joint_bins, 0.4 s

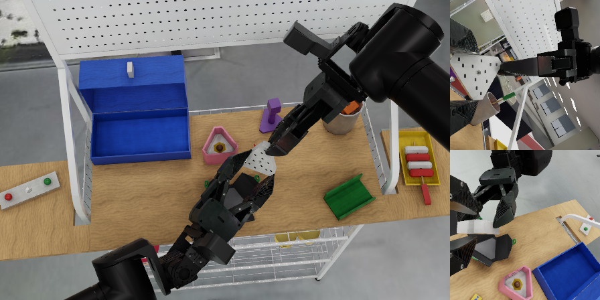R joints -100 -23 105 -53 -68 53 79, 525 -69 304, -28 64 -71, 79 -27 -56, 33. L joints -44 46 -81 -110 21 -3 26, 508 -45 268, 71 -70 7, -58 -64 -50, 58. Camera 146 60 1100, 43 -5 -90, -11 -99 0

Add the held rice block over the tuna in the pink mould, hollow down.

127 97 106 92 96 151 47 92 126 129 133 122 153 146 126 119
